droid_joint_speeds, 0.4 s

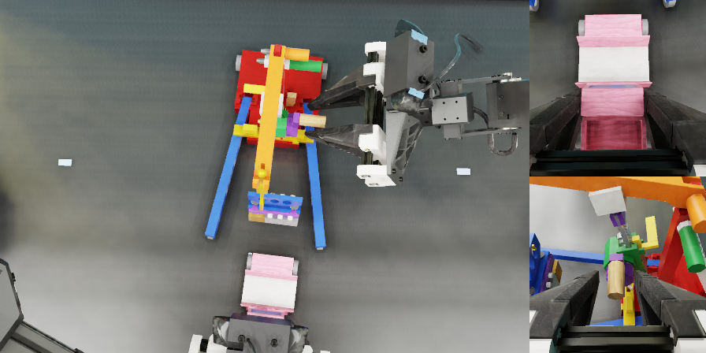R joints -17 -4 52 -39 -26 27, 103 -52 135, 7 90 -42, 100 -7 0, 30. L joints -31 43 -13 40 84 -128, -117 0 37, 70 -7 -71, -9 -100 1, 44. Camera -149 -10 780, 27 2 -96, 3 -100 -1

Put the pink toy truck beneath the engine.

[0.00, 0.00, 0.00, 0.00, 0.00, 0.00, 0.46, 0.11, -0.07, 0.14, 0.06, -0.11, 0.03, 1.00]
